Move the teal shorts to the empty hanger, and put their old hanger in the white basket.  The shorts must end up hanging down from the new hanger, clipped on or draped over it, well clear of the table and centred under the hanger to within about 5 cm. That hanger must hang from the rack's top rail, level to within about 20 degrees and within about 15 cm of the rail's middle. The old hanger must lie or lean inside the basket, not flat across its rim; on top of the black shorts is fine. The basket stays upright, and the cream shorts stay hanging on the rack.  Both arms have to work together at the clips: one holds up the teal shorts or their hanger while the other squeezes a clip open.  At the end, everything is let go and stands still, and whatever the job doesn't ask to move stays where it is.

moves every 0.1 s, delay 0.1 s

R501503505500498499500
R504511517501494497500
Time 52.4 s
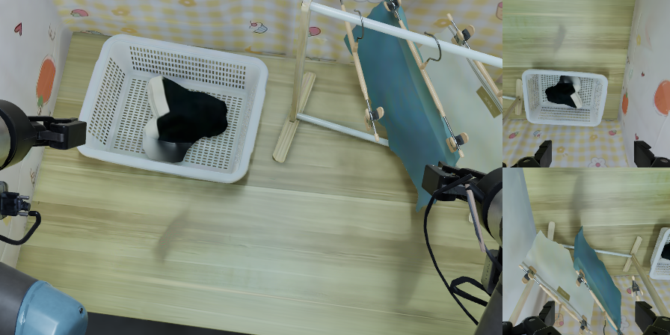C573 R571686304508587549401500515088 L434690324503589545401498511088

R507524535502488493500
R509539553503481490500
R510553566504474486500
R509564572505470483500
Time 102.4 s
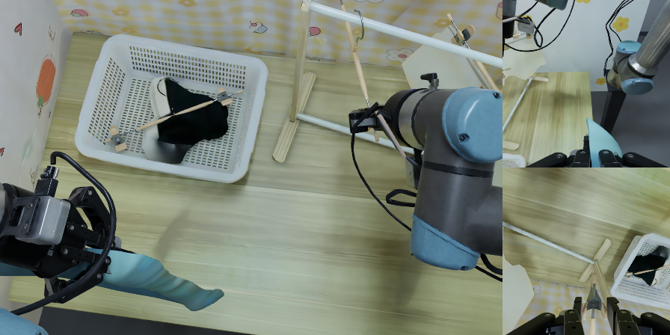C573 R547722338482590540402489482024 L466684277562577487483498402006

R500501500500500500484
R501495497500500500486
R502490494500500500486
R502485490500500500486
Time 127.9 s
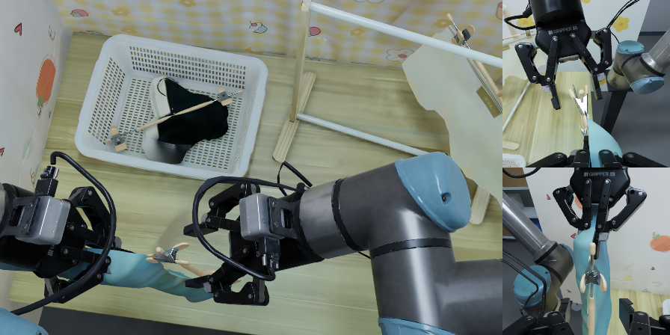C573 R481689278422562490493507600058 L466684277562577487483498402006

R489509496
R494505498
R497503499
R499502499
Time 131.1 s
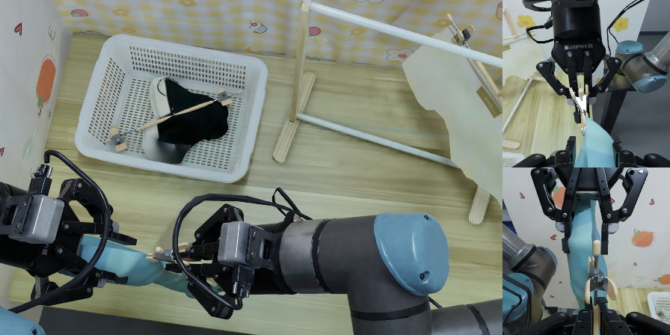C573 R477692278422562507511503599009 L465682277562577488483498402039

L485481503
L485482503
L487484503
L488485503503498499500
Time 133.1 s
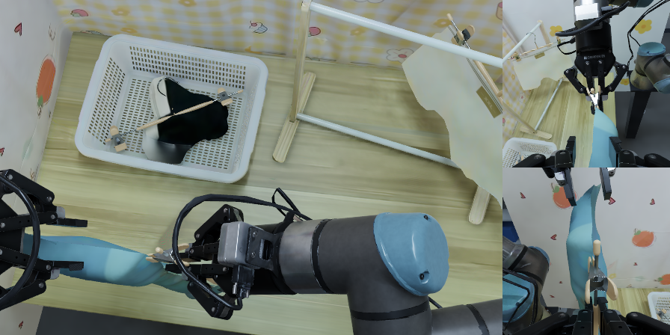C573 R477692278422562506511503599009 L455669280565576508496514401039

L497497501503498500500
L497497501503498500500
L497497501502498500500
L497497501502498499500
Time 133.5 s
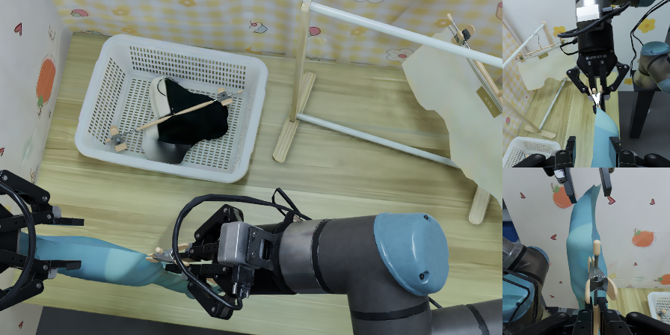C573 R477692278422562506511503599009 L454669280565576511497516401039

L497497501502498499500
L497496501503498499500
L497496501503498500500
L498497501
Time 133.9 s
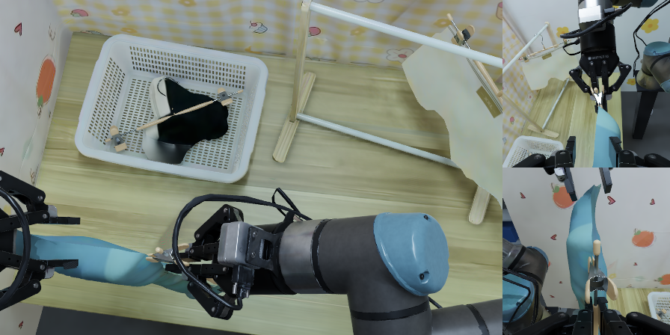C573 R477692278422562506511503599009 L453668281565575513499518402039

L498498500
hold
hold
hold
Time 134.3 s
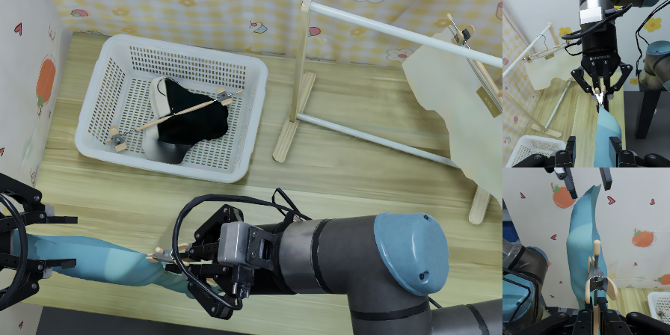C573 R477692278422562506511503599009 L453667281565575515500519402039

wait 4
R501502500500499499492
R504506502502498495492
R509512504505495488492
R515518507508492481492
R523524510511487473492
R531527512514483466492
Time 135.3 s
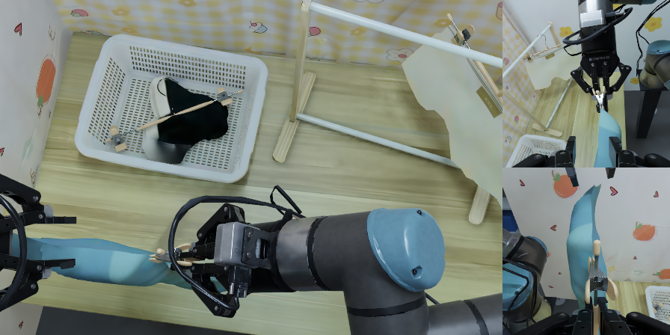C573 R479695278427568506508499600009 L453667281564575515500519402039

R540527515516478461492
R548523517517474457492
R554517519517470454492
R558509521516467452492
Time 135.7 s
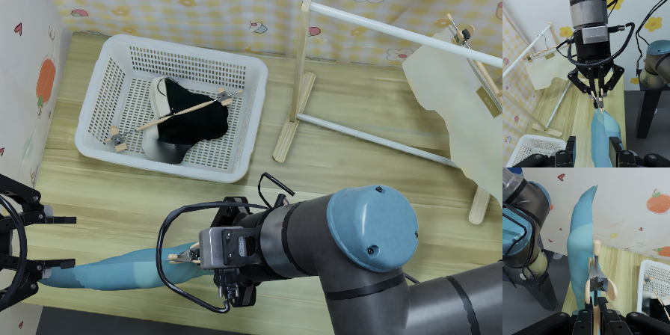C573 R488701282451587505489488599009 L453667281564575515500519402039

R560500523514466452492
R558491524512466453492
R554484525510467457492
R546480523508470462492
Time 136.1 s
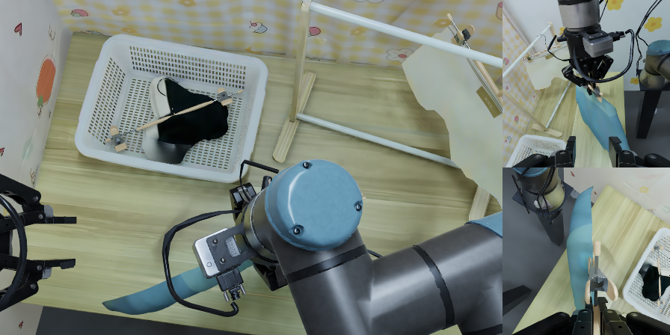C573 R502703286486599508458487590009 L453667281565575515500519402039

R537479521506475468492
R527482516505481476492
R517487511503488485492
R509492507502493491492
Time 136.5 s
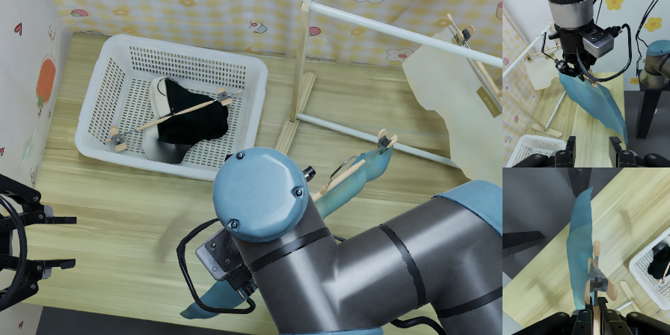C573 R511699291512598513437497578009 L453667281565575515500519402039

R505495504501496496492
R502497502
hold
hold
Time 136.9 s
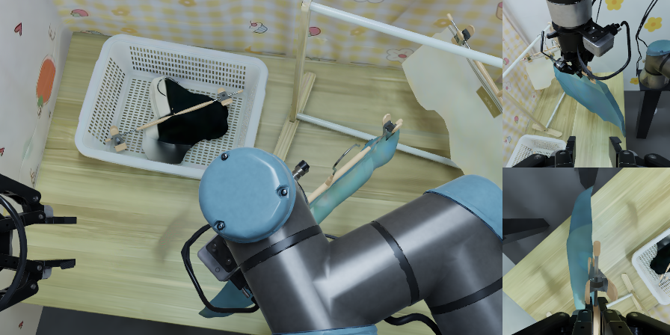C573 R513697292517597515433500575009 L453667281565575515500519402039

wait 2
R500501501
R501502502499499500492
R503504505499497501492
R506506508498495501492
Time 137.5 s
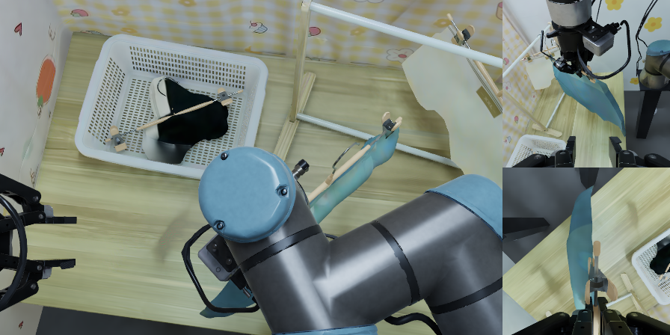C573 R513697293517597515433500574009 L453667281565575515500519402039

R508509512498493502492
R511512516497490503492
R514514519497488504492
R517515523497486505492
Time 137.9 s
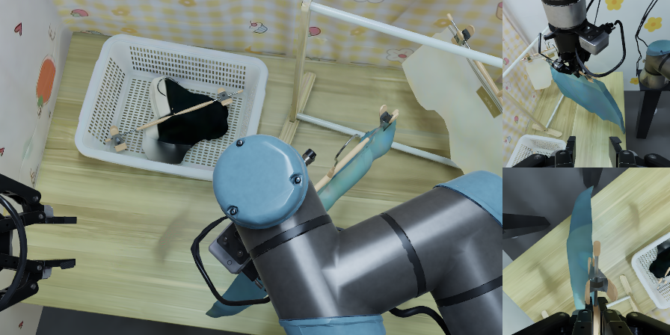C573 R515699295515598514429501570009 L453667281565575515500519402039

R520517525498484506492
R523518528499482506492
R526519530500480506492
R529519532500478507492
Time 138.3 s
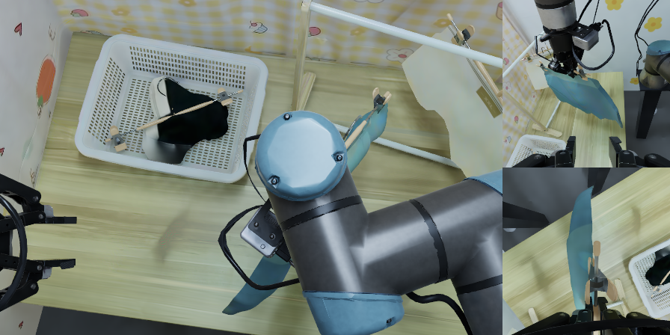C573 R520703301509599513420499560009 L453667281565575515500519402039

R532520533501476507492
R534520534503475507492
R537520534504474506492
R540519534506474506492
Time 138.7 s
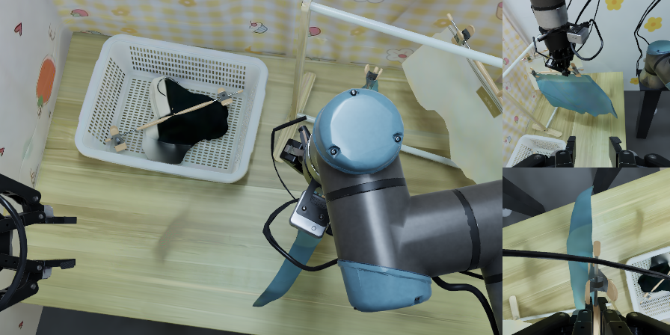C573 R527707309500599515410494544009 L453667281565575515500519402039

R542519534508473505492
R544518533509473504492
R546517532511473504492
R547516530512473503492
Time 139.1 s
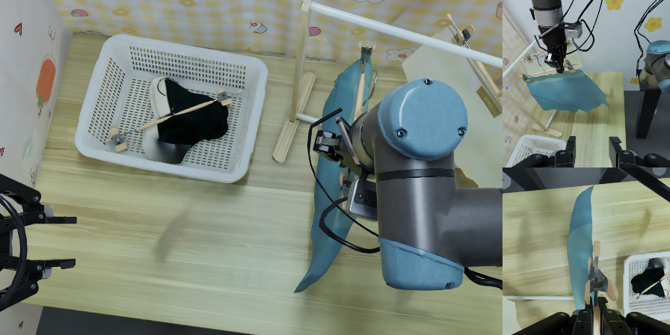C573 R537712317492598519403488522009 L453667281565575515500519402039

R548515528513474502492
R549514526513475500492
R548512524514476499492
R548511522514477498492
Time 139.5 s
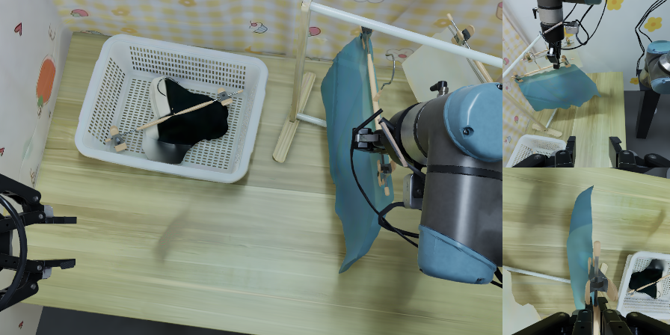C573 R549716324485595526401485499009 L453667281565575515500519402039

R546510520515478497492
R544509517514479496492
R542508515514480495492
R539506512513482495492
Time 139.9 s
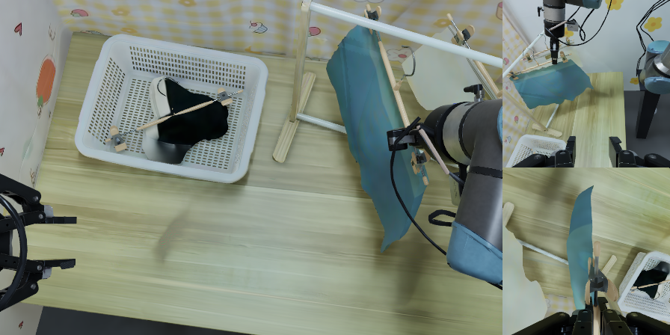C573 R560718329482592534403489479009 L453667281565575515500519402039

R535505510512484495492
R531504508511487495492
R526503506509489496492
R521503505507492496492
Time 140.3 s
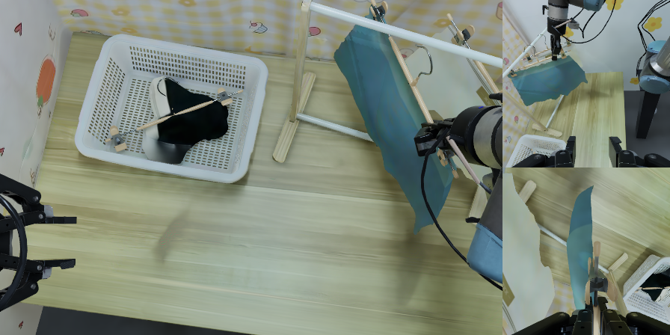C573 R569720331480589541406495465009 L453667281565575515500519402039

R515502503505494497492
R509501502503496498492
R505500501502498499492
R502500500
